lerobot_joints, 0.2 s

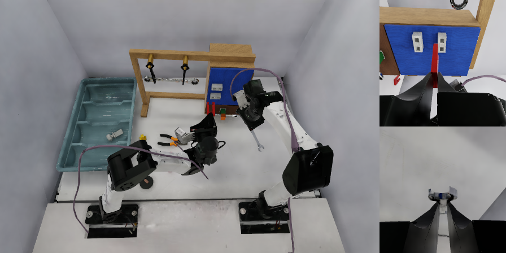R joints 12 88 78 -60 6 -19, 310 -268 168, 34 -3 -94, 46 -86 20, 12. L joints -68 115 66 49 -74 -92, 331 -89 223, 99 11 0, 0 3 100, 8. Camera -167 10 942, 53 -2 -85, -2 -100 1
{"right_j1.pos": 12.0, "right_j2.pos": 88.1, "right_j3.pos": 77.5, "right_j4.pos": -60.1, "right_j5.pos": 5.6, "right_j6.pos": -18.9, "right_grip.pos": 13, "left_j1.pos": -67.9, "left_j2.pos": 115.1, "left_j3.pos": 65.7, "left_j4.pos": 48.6, "left_j5.pos": -73.9, "left_j6.pos": -92.0, "left_grip.pos": 8}

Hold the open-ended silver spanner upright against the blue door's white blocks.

{"right_j1.pos": 17.4, "right_j2.pos": 83.3, "right_j3.pos": 78.5, "right_j4.pos": -49.0, "right_j5.pos": 7.7, "right_j6.pos": -5.9, "right_grip.pos": 0, "left_j1.pos": -67.9, "left_j2.pos": 115.1, "left_j3.pos": 65.7, "left_j4.pos": 48.6, "left_j5.pos": -73.9, "left_j6.pos": -92.0, "left_grip.pos": 0}
